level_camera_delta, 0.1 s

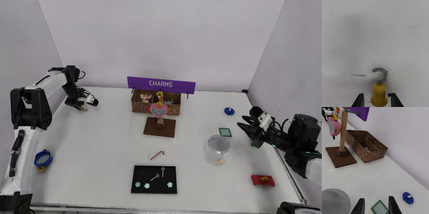R 313 486 464, -59 21 78, 69 -36 63, 27. L -419 658 737, -2 97 25, -14 25 -96, 32. Camera 691, 1 67 75, 100 -2 0

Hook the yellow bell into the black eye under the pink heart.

R500500500500500500499 L499514501499501500499
